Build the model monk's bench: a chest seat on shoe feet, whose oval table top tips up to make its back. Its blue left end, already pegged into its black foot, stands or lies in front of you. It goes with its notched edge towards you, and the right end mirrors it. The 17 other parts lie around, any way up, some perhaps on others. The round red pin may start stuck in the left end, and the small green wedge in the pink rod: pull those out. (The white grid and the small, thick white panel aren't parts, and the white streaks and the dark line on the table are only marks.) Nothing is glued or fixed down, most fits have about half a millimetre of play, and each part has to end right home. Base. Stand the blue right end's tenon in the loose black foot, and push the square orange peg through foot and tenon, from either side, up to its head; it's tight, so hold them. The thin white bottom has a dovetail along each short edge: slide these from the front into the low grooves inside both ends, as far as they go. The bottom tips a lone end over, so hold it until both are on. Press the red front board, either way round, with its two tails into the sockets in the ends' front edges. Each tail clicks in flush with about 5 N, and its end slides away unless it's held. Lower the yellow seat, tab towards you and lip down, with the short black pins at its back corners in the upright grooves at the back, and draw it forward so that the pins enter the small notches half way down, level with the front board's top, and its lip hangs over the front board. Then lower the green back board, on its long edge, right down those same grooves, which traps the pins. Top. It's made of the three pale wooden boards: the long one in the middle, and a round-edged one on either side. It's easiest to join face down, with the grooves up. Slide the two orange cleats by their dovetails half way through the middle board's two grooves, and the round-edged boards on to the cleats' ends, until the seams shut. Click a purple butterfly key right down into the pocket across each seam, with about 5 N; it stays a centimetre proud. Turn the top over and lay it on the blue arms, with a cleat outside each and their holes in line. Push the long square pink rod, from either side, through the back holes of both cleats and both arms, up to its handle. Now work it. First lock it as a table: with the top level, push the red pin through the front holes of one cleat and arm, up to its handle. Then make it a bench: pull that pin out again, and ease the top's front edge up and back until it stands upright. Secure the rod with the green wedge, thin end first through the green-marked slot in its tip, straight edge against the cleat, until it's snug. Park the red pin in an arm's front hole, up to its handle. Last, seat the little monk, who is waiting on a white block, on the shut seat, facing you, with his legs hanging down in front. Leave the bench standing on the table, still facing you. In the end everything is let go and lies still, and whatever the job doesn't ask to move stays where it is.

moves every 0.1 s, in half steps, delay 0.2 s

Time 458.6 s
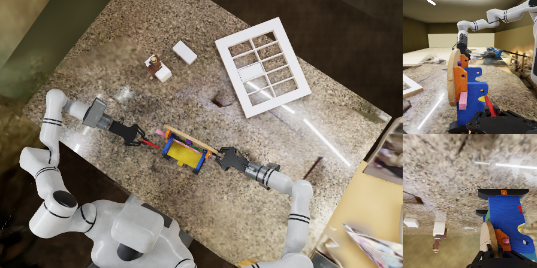C583 R515757269421547540456502410016e568701187 L455760278587527459458501409013e373735261

R506504503
R506504503
R506504503
R506504503
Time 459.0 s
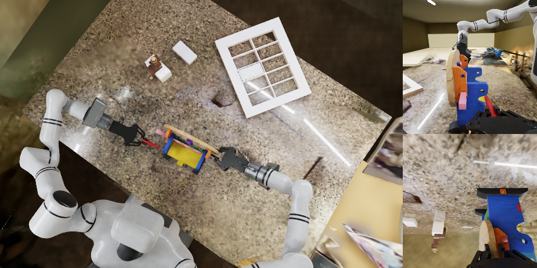C583 R515757269421547539456502410019e568702188 L455760278587527459458501409013e373735261

R506504503
R506504503
R506504503
R504502501
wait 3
L504500501
L508500500
L510498498500502503490
L511500497
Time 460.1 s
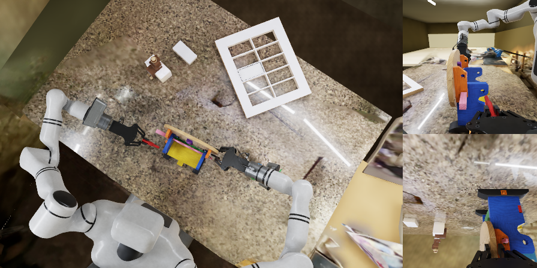C583 R516757269421547540456502410019e568702188 L456760278587527460458501409013e373735261

L511500499501504501490
L510500498
L510498498501504501490
L511500497
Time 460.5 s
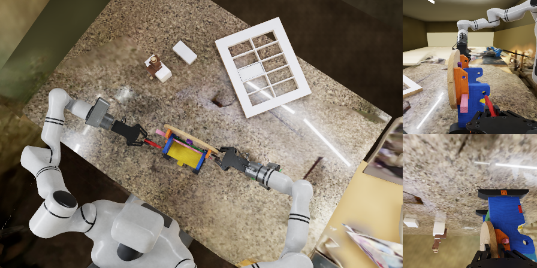C583 R516757269422548540456502410019e568702188 L458760278587528459457500410013e374735262

L513500498502502504490
L513500498
L507500498
hold
